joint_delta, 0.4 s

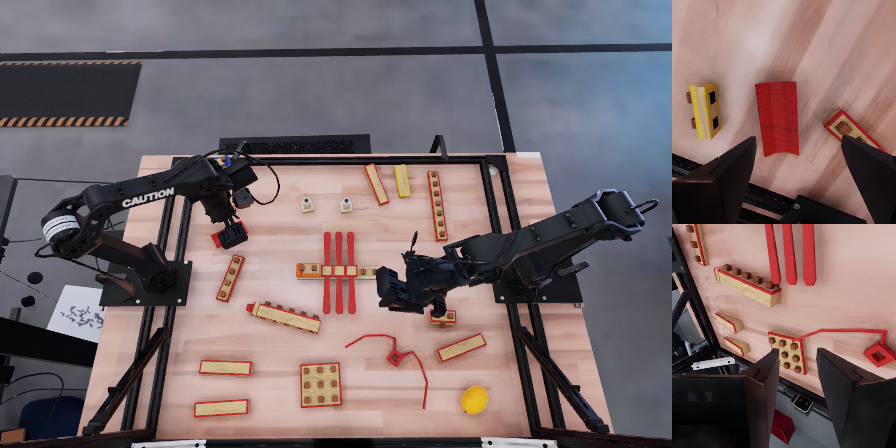R joints 16 80 58 -28 0 110, -103 -98 170, -17 61 -77, -13 -79 -60, 25. L joints 35 79 55 -67 0 8, 122 285 104, 0 0 -100, -89 -46 0, 61. Camera -301 15 1024, 42 0 -91, -1 -100 0

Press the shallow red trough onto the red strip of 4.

R500500500500500500501 L536489464524500518501
